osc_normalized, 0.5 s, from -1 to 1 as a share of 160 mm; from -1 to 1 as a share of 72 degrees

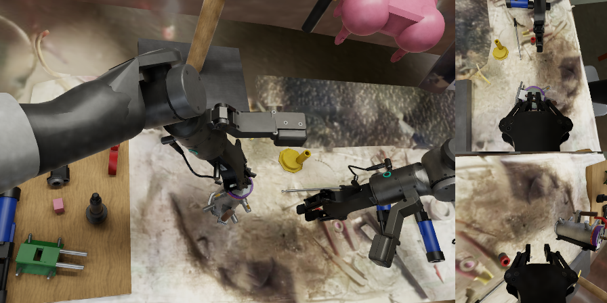R 339 -183 69, 0 60 -80, 25 77 58, 29. L 383 -33 146, -8 -63 -77, -99 13 0, 8. Camera 154 193 707, 43 -30 -85, -11 -95 28

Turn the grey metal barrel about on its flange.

[0.006, -0.162, -0.009, -0.163, -0.213, 0.335, 0.19, -0.004, -0.001, 0.002, 0.004, 0.002, -0.349, 1.00]
